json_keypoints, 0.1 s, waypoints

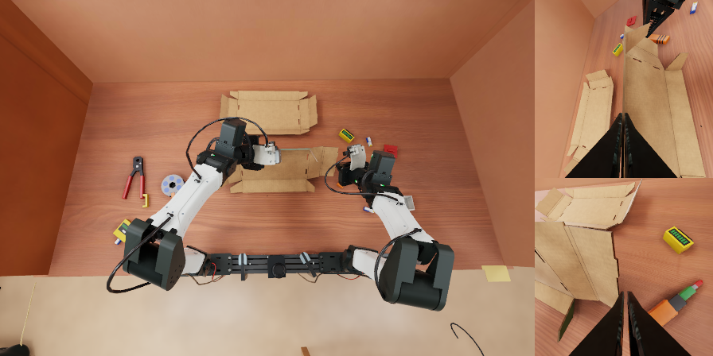R 332 -234 80, 63 34 -70, 29 -94 -20, 5. L 354 16 170, 36 -68 -63, -87 -2 -49, 2. Camera 39 25 878, 30 0 -95, -1 -100 0
{"right": {"points": [256.2, -274.3, 164.0, 327.9, -221.7, 82.4, 335.1, -245.6, 77.4]}, "left": {"points": [310.1, 97.5, 245.8, 344.0, 15.4, 164.4, 363.5, 15.7, 175.2]}}

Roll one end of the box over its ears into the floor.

{"right": {"points": [235.5, -293.1, 137.1, 310.8, -224.6, 72.3, 321.8, -248.0, 65.9]}, "left": {"points": [289.6, 100.5, 278.2, 341.7, 20.7, 204.7, 356.8, 20.8, 217.9]}}
